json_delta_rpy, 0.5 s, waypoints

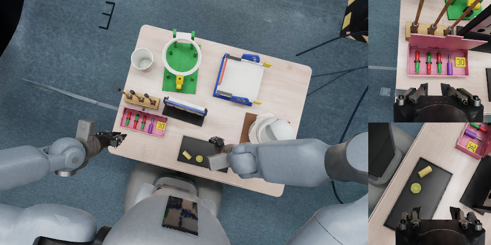R 247 -82 120, 0 24 -97, 88 46 12, 55. L 209 271 127, 26 -25 -93, 0 -97 26, 26. Camera 273 36 1138, 4 1 -100, 26 -97 0

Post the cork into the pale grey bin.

{"right": {"position": {"x": -49.4, "y": 77.0, "z": -56.3}, "rotation": {"roll": -5.0, "pitch": 4.5, "yaw": 32.8}}, "left": {"position": {"x": -0.3, "y": -0.1, "z": -0.1}}}
